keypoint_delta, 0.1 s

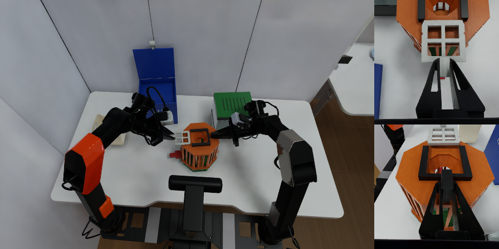R 112 747 441, -97 25 -8, -9 -1 100, 12. L -53 735 427, 73 68 6, 8 1 -100, 12. Camera 933, 0 84 55, 100 0 0

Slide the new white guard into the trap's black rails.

R499502499500503514502504490 L521503501499500514500500490
